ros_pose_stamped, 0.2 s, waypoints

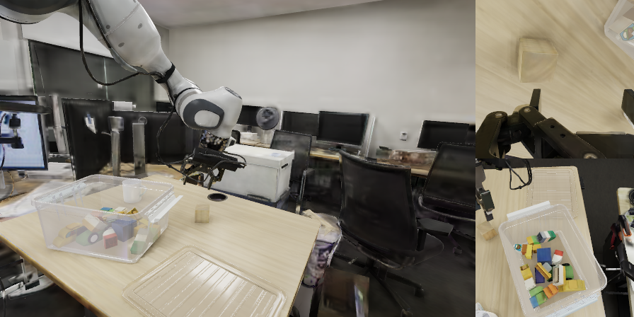R 660 -35 143, -1 36 -93, -76 60 24, 81. Camera 123 -577 433, 80 56 -24, 59 -81 7
pose: {position: {x: 0.6602, y: -0.0348, z: 0.1432}, orientation: {x: -0.412, y: 0.892, z: 0.170, w: 0.073}}
gripper: {position: 0.0809}

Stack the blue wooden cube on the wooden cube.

pose: {position: {x: 0.6115, y: -0.0164, z: 0.1969}, orientation: {x: -0.532, y: 0.838, z: 0.115, w: 0.047}}
gripper: {position: 0.0705}
